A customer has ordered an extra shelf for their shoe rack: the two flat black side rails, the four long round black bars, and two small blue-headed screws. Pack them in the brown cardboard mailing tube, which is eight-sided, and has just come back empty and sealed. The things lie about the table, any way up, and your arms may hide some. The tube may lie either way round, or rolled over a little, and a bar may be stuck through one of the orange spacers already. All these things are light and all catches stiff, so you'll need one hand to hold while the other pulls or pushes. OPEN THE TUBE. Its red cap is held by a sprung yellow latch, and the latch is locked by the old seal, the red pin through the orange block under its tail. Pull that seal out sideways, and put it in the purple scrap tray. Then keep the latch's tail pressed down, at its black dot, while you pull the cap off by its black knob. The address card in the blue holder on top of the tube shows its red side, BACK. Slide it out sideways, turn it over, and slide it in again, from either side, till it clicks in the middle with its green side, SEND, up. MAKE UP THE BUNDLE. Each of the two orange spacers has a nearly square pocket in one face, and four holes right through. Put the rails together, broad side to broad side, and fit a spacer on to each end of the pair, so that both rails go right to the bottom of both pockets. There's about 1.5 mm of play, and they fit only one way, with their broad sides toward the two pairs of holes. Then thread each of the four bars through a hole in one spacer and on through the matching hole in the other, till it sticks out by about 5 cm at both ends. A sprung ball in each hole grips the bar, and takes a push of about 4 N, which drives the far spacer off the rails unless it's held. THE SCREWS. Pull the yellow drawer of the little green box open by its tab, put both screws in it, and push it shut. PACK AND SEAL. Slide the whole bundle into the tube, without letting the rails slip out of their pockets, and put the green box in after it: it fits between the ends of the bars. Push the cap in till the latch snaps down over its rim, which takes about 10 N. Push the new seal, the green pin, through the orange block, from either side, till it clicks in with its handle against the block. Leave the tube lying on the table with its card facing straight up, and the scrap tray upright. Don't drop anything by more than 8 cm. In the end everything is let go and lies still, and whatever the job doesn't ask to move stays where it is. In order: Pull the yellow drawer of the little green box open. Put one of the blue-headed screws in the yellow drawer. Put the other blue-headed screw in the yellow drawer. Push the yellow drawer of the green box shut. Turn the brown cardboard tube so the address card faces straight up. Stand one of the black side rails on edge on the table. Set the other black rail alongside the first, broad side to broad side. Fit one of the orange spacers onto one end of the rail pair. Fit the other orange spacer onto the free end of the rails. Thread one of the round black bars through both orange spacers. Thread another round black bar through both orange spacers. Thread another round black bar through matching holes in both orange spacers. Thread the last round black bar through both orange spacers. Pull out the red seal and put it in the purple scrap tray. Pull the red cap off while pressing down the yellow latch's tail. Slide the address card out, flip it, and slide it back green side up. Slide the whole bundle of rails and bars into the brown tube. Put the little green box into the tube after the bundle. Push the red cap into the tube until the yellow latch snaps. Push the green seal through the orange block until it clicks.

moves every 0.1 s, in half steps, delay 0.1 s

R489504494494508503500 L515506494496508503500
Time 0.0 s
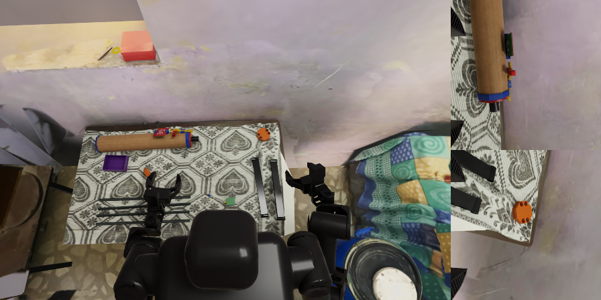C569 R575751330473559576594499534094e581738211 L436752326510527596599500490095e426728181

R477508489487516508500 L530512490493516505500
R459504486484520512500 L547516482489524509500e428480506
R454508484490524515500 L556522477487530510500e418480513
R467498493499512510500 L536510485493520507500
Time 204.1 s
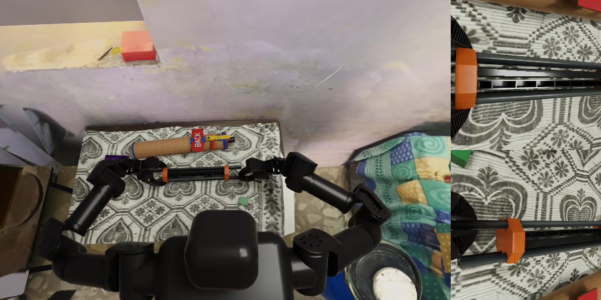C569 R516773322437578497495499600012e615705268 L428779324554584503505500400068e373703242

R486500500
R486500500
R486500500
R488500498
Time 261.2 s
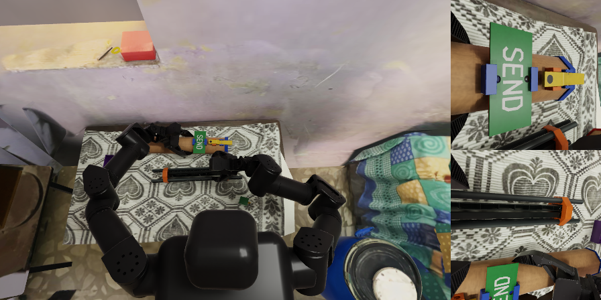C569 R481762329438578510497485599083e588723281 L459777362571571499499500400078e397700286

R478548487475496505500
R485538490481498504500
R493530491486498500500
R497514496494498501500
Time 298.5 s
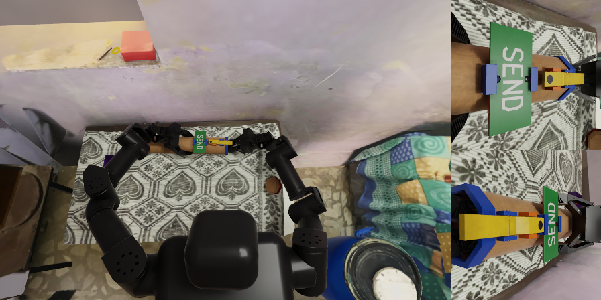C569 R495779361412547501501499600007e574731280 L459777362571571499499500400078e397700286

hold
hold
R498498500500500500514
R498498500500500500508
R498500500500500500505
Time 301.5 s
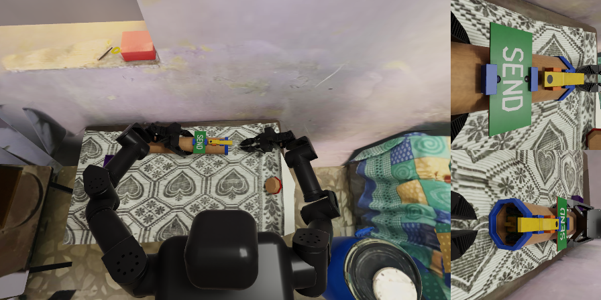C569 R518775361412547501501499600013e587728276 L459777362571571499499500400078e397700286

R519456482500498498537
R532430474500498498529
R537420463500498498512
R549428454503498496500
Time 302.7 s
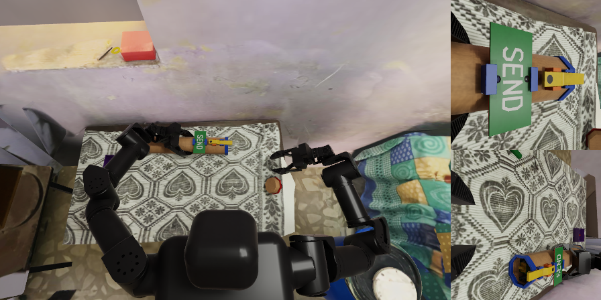C569 R551756330416554496495499600050e616715248 L459777362571571499499500400078e397700286

R567534436499498494500
R554556447
R548568456499500496500
R535568468
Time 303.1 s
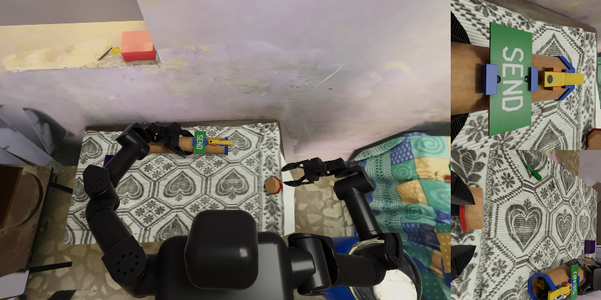C569 R564765317418557494492499600050e619712238 L459777362571571499499500400078e397700286

R526560475
R514544484498498500500
R510530489
R504512499
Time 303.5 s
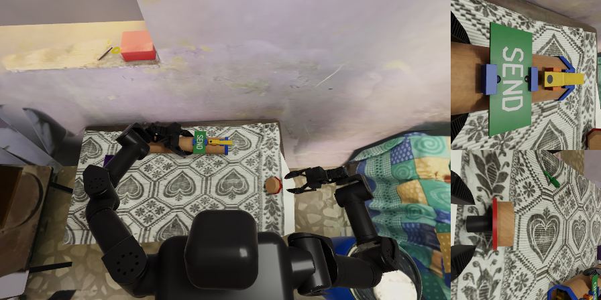C569 R569774314419558493492500600050e618714236 L459777362571571499499500400078e397700286

R500506500
hold
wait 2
R484510498
R470520496
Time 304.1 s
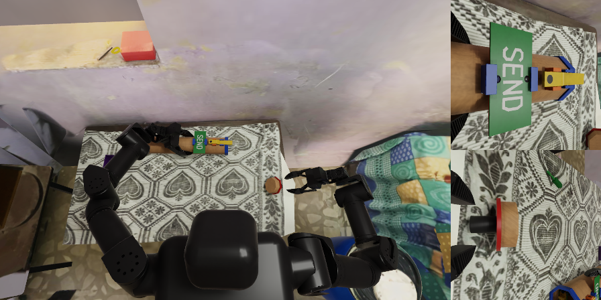C569 R569775314419558493492500600050e617715236 L459777362571571499499500400078e397700286

R462524497500502500500
R462524497
R468520496
R474516497
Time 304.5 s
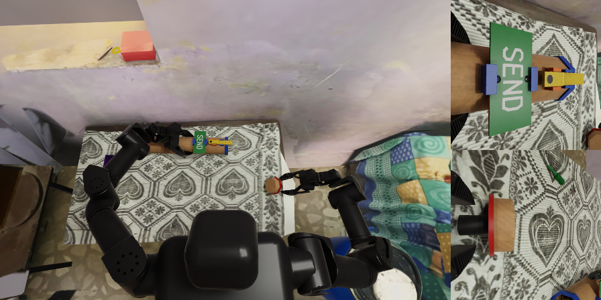C569 R562780313419558494492500600050e615718236 L459777362571571499499500400078e397700286

R486506502500502502460
R494500501500502502460
R500500502500502500468
R500500502500500500485
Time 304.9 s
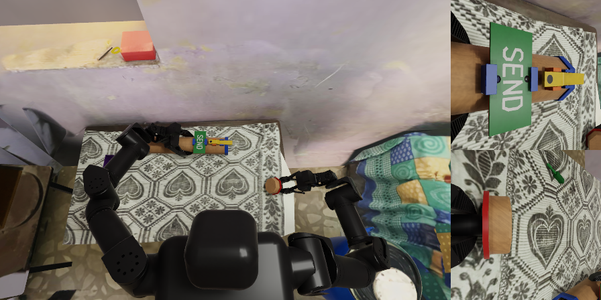C569 R560782312419558494493500600026e615719236 L459777362571571499499500400078e397700286

R500500500500500500485
R500500500500500500485
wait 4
R498480502
R497460504
R482462532502502488490
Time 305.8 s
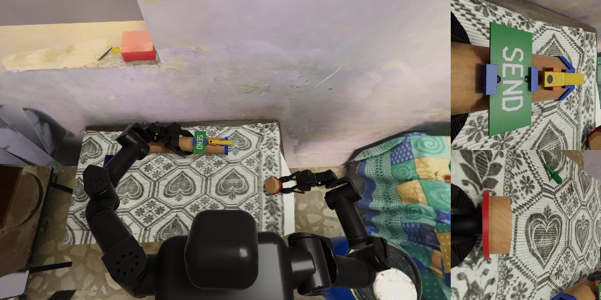C569 R559778313418557494493501600026e615718237 L459777362571571499499500400078e397700286

R466478556503504478490
R446484573503502474490
R438490584502502472490
R431488590504500472490
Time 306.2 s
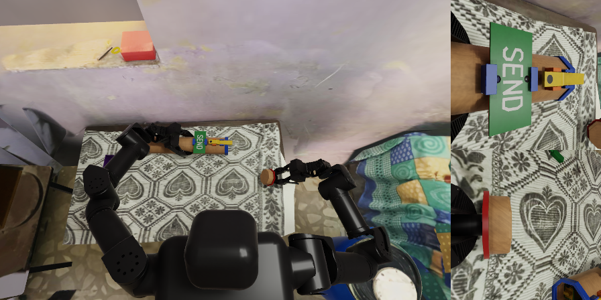C569 R551777326431572496497502600026e614718246 L459777362571571499499500400078e397700286

R431486592504500472490
R431486592504502472490
R431486590504502472490
R434490586502502472490
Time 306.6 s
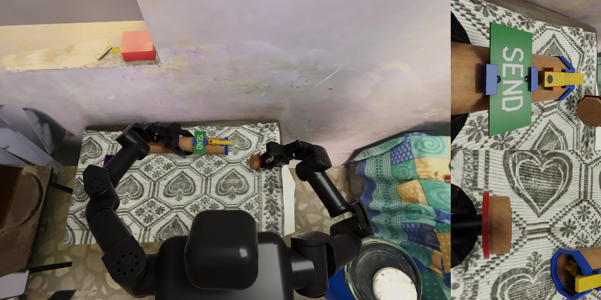C569 R539776344448585499499501600026e604721266 L459777362571571499499500400078e397700286

R438492584502502472490
R448492570503502478490
R458494555502502482490
R465502534500502488490
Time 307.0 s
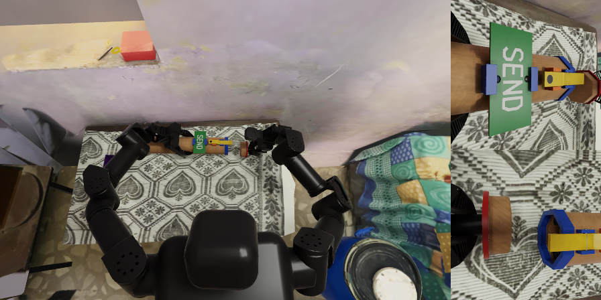C569 R528775359463593501501500600026e591720282 L459777362571571499499500400078e397700286

R461504521499500494490
R470506510
R475504505
R488502502
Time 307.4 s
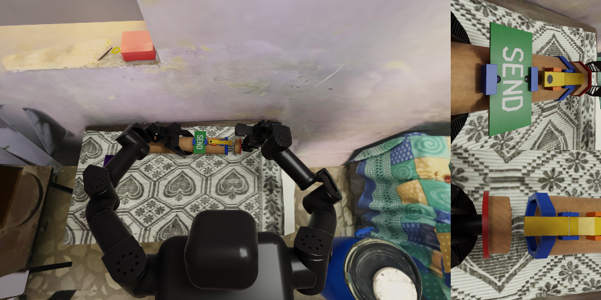C569 R522776361466594500500500600026e585720287 L459777362571571499499500400078e397700286

R496500501
R501498504
R501498504
R501498504
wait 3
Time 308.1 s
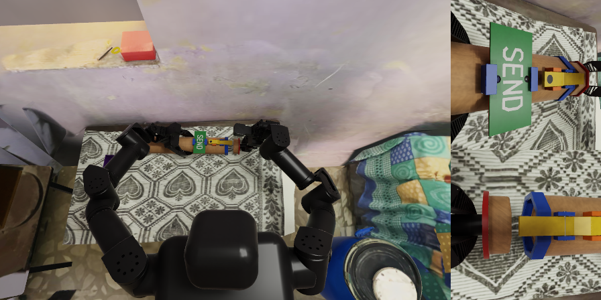C569 R521776361466594500500500600026e583720288 L459777362571571499499500400078e397700286

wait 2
R492500501
R486500500502500498490
R482500498
R488500498
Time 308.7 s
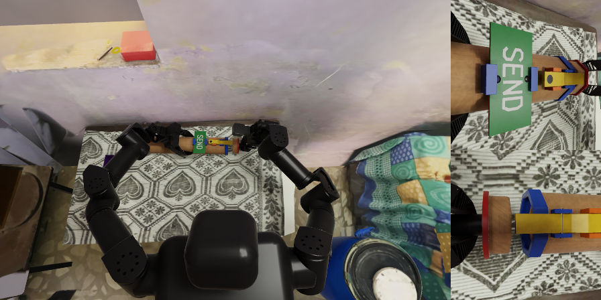C569 R519776361467594501501499600026e582720288 L459777362571571499499500400078e397700286

R490498501
R488500500
R486500498
R488502498
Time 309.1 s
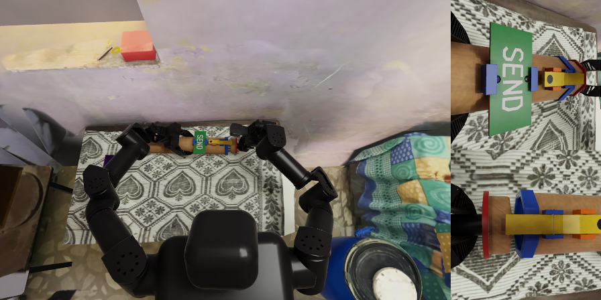C569 R517776361467594501501499600026e581720289 L459777362571571499499500400078e397700286

R494500499e499492508
Re503492506
hold
hold
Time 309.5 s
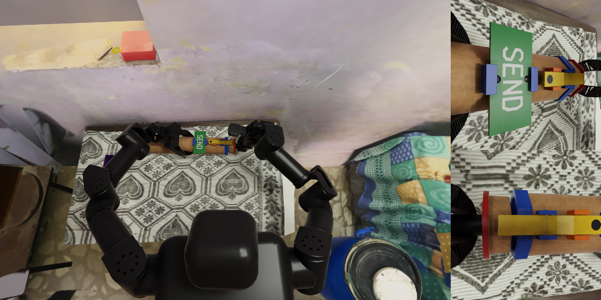C569 R516776361467594501501499600026e581719290 L459777362571571499499500400078e397700286

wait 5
R496500499
R490500501
R486500500
R484500500
R486502500
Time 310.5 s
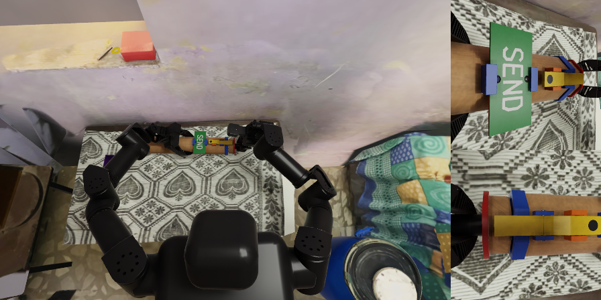C569 R514776361467594501501499600026e580719290 L459777362571571499499500400078e397700286

R486502500
R492502499
R496500499
hold
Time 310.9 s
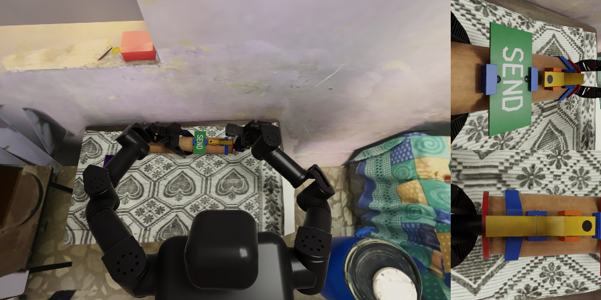C569 R513776361467594501501499600026e579719290 L459777362571571499499500400078e397700286

hold
R492500501
R484500502
R480500499
R478498499
R478500501
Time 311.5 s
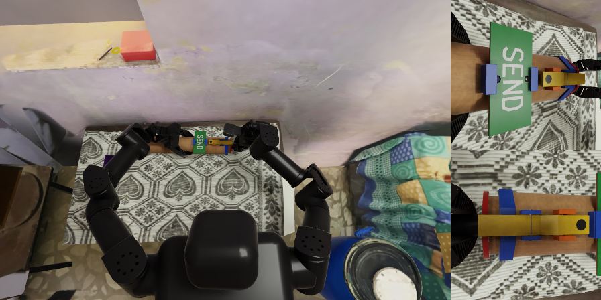C569 R511776361467594501501499600026e577719291 L459777362571571499499500400078e397700286

R476500501
R476498499
R480498499
R476498499
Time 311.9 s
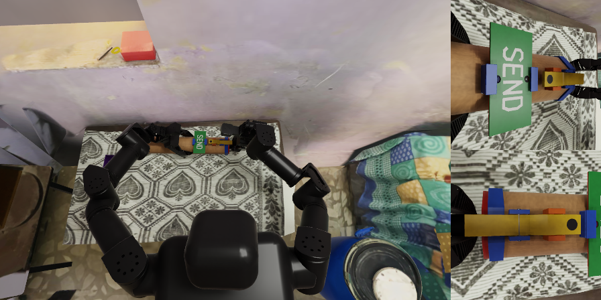C569 R508776362468595501502499600026e575719292 L459777362571571499499500400078e397700286

R472498498
R472498496 L504500497
R500500500500500500490 L506500497
R500500500 L509498495
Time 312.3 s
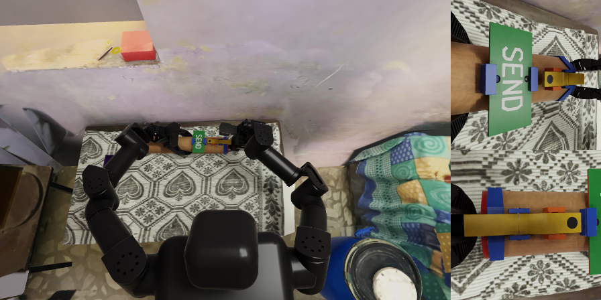C569 R507776362468595502502499600026e574719292 L458777362570571500500500400078e397700285

L509498495
L508500497
L508500497
R504500499 L508498497
R510500499 L509498495
R512500500 L508500497
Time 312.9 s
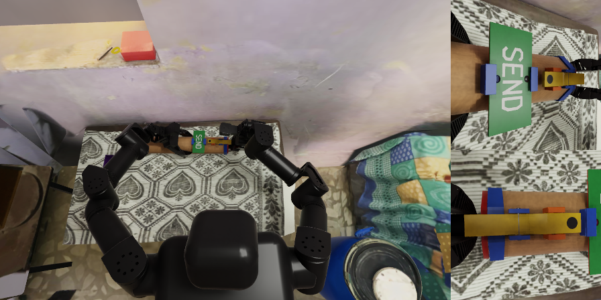C569 R508776362468595501502499600026e574719292 L458777362570571500499500400078e397700285

R514500500 L506500497
R516500500 L504500499
R518500502
R518500504
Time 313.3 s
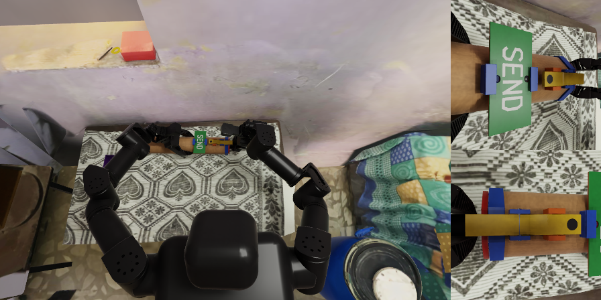C569 R509776361468595501501499600026e576719292 L460777362571571499498500400078e397700286

R514502504
R512502504 L496500499
R511500506 L494500499
R511500506 L494500499
R511502506 L494500499
R511502506 L494500499
R511502506 L494500499
R511502506 L494500499
R511502506500502498540 L494500499498498500518
